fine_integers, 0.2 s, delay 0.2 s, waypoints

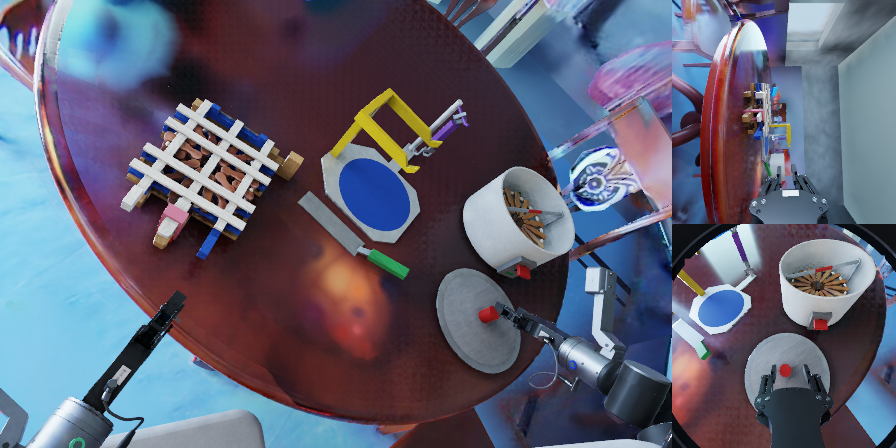R 251 -548 88, 66 -15 -74, -29 -95 -6, 50. L 306 71 122, 74 -67 0, 0 1 100, 18. Camera 136 197 697, 38 -51 -77, -22 -86 46
25145,-54794,8773,28502,-4598,11169,4981,30636,7060,12165,14661,6592,6510,1818

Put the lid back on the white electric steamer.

24328,-53962,7373,28550,-3506,11021,5034,30538,7039,12200,14688,6491,6612,1868
